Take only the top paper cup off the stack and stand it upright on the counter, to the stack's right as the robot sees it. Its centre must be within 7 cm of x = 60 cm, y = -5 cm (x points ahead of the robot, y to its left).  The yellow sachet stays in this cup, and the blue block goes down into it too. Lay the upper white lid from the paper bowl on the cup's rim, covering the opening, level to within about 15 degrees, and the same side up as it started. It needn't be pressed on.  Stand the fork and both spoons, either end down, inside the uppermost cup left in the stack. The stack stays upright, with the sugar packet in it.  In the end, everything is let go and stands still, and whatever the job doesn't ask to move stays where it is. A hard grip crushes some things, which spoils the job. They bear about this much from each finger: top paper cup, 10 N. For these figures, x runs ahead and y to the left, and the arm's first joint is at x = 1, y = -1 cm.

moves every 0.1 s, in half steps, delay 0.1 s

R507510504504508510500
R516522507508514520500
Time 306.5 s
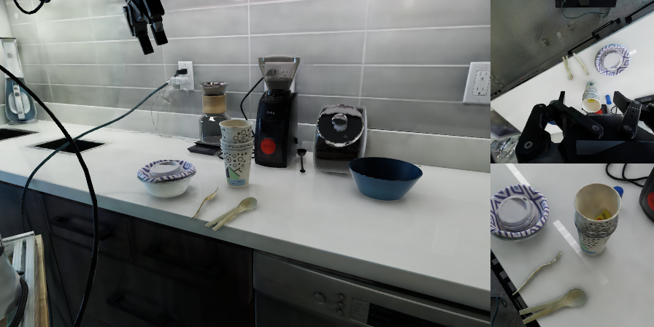C519 R455501423528596496448519583088e355438338

R534544517516530544500
R552560527523544562500
R568570537527554578500
R576574542528560588500
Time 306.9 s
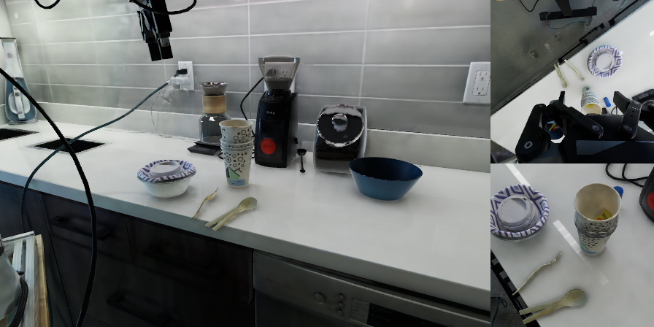C519 R459509425505600504461498592088e366434343

R579574545528560590500
R578570547528560593500
R578566547527560592500
R578562547528560590500
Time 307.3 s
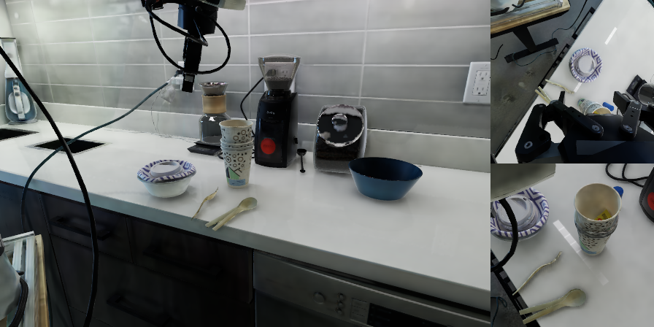C519 R468520429470593523493474596088e388430353

R579562545528558590500
R581562544530558589500
R582564542531558590500
R583564541531558590500
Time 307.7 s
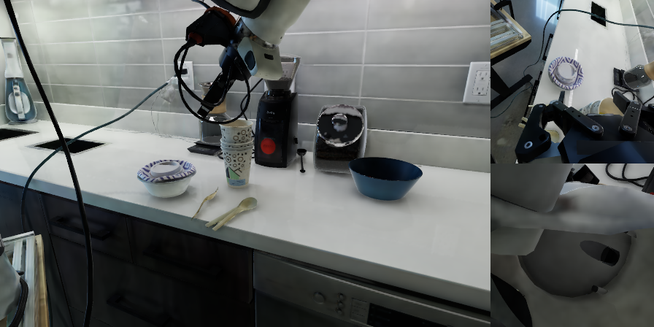C519 R478531434445567550536465586088e414435362

R583566541531556590500
R583566541531556590500
R579564540530552586500
R575560535530550581500
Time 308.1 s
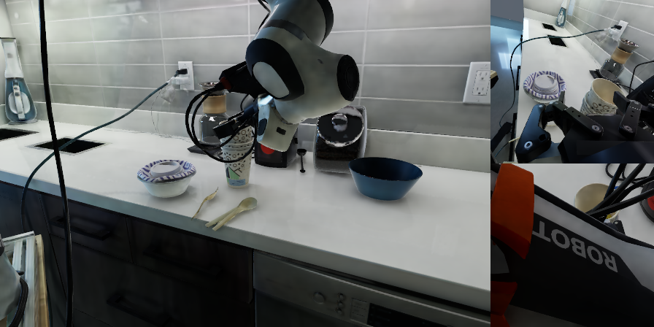C519 R489543440444531576573477564088e436446365

R561542530525538565500
R547526524520528551500
R533504516513516533500
R523488511507506518500
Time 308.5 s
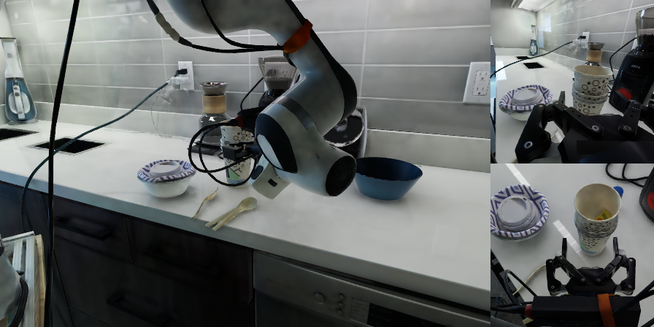C519 R496553444455506589589495545088e449459366

R516478507504502510500
R513474504503500508500
R510478501503500508500
R506480500504502507500
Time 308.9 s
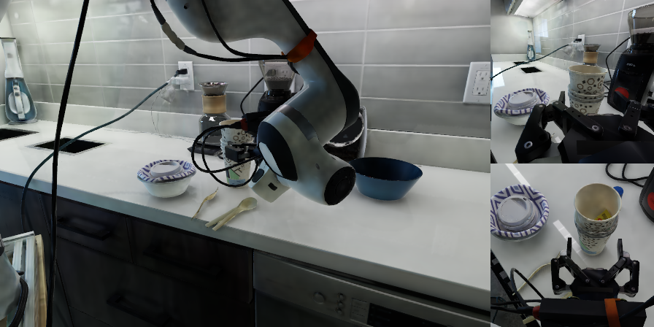C519 R498553445456503590590498544088e451461365

R504486499
R503492497
hold
hold
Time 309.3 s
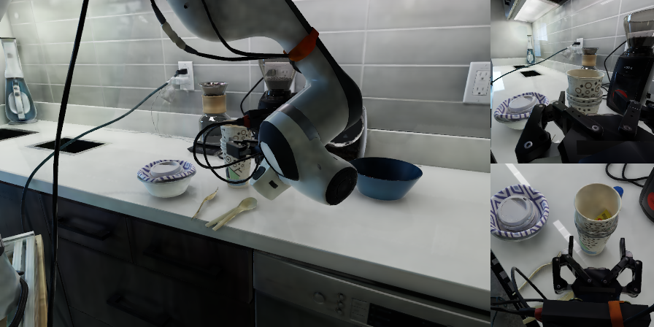C519 R499551444457501590590500543088e451461365

hold
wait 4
R489500523
R482498544
R469498565
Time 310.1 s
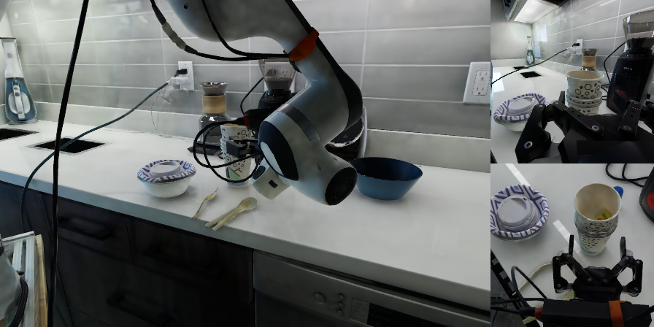C519 R498550446457499590590500543088e451461365

R463504579
R459510583492500497500
R458512585492500497500
R466510568490502496500
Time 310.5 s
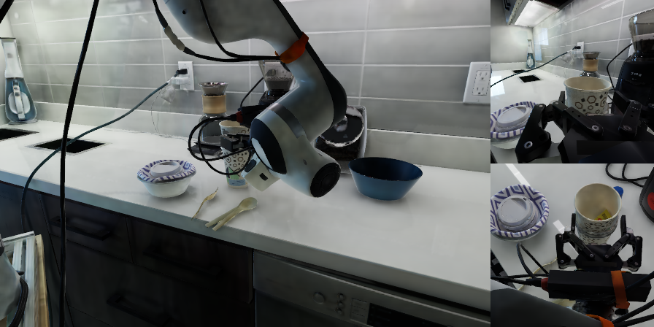C519 R494549456456497590590500544088e450461368

R473508550493502496500
R486506525493504496494
R493506510493504496494
R499506501492504494495
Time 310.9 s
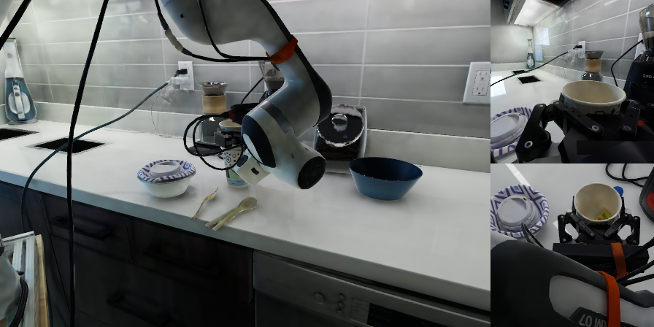C519 R490550464455496589589500545085e449461371

R497506500492504494500
R497506500492504494500
R497504500492504494500
R494502500493502496500
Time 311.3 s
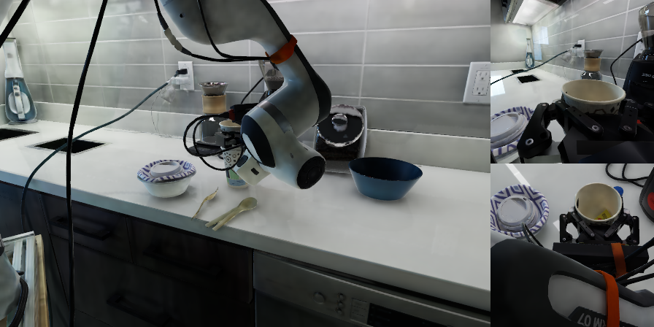C519 R490550464456498590590500544082e449460371

R494500500
R496500501
hold
hold
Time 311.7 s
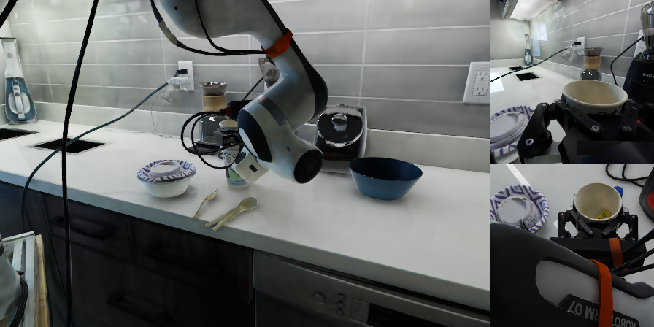C519 R489550464457501590590500543082e447458371

R501504499
R503504500
hold
hold
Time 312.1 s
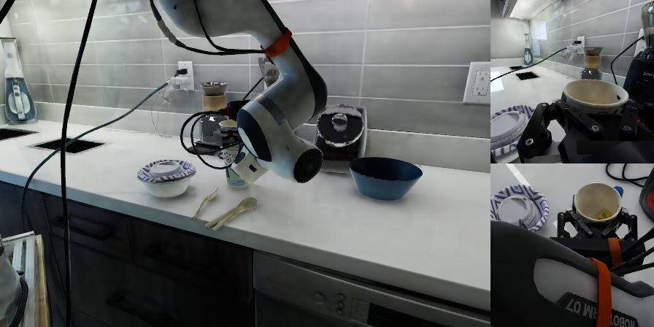C519 R489550464457501590590500543082e447458372

hold
R501480501
R501460501
R501412501
R500366500
R501332493
R500316483
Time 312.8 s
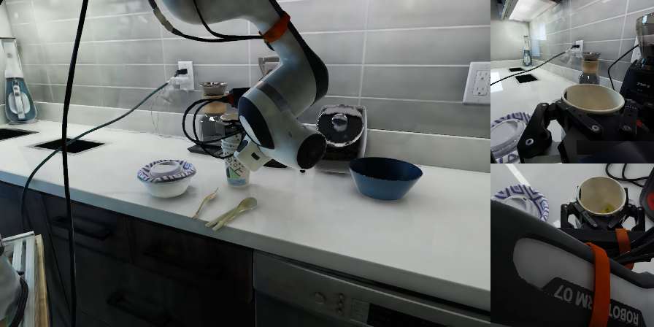C519 R491541465457502590590500543082e443454370

R521348456
R545386429
R571462401
R590524384
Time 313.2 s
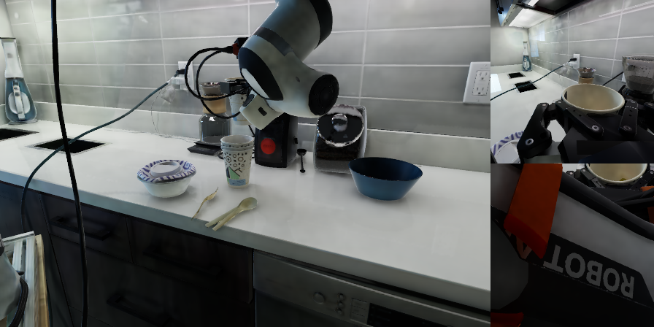C519 R496519462459502591591499541082e435446366

R593584392501494504500
R590622407504492504500
R581648425506488503500
R571660435507488501500
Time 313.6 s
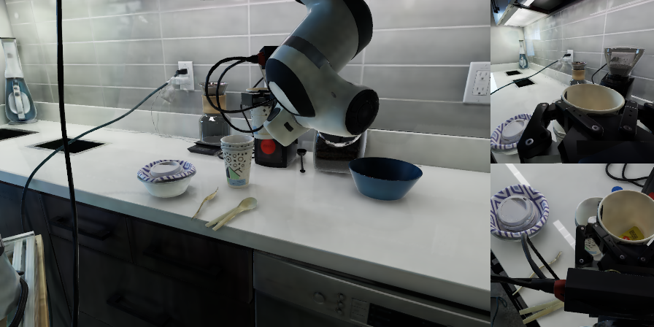C519 R510528446462503592593501538082e443452363

R566652439506486500500
R562638438507488499500
R552602445506488497500
R540572452506488497500
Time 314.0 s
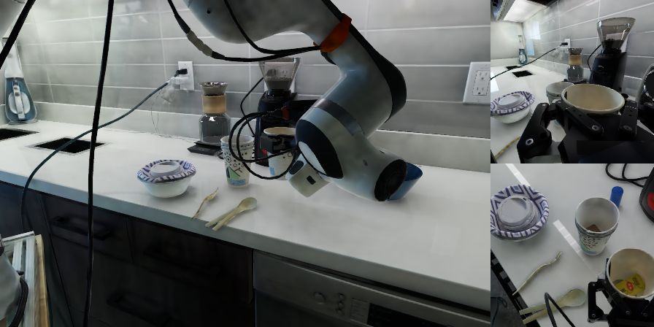C519 R519550438462503592592502538082e457468361

R523538466506488497500
R511516477506488497500
R501504484506488497500
R497498486504490499500
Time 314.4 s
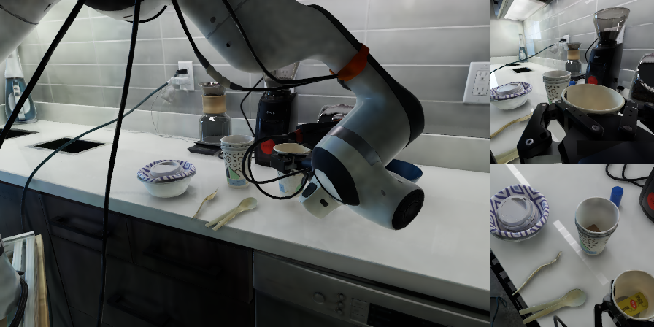C519 R524557435461502592592501539082e462476360

R494500486504490499500
R493500484503490500500
R494502486503492500500
R499502490
